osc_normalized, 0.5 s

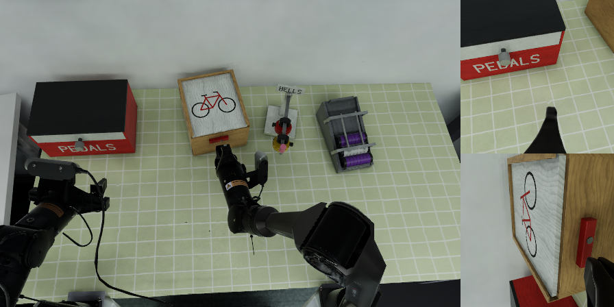R 375 -34 105, 90 20 -38, -37 -7 -93, 0. L 253 248 227, 69 -13 -71, -18 -98 0, 59. Camera -1 -7 909, 41 -6 -91, -5 -100 4

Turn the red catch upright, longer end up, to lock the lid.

[0.093, 0.139, -0.158, -0.018, 0.063, 0.109, 1.00, 0.000, 0.000, 0.000, 0.000, 0.000, 0.000, -0.20]
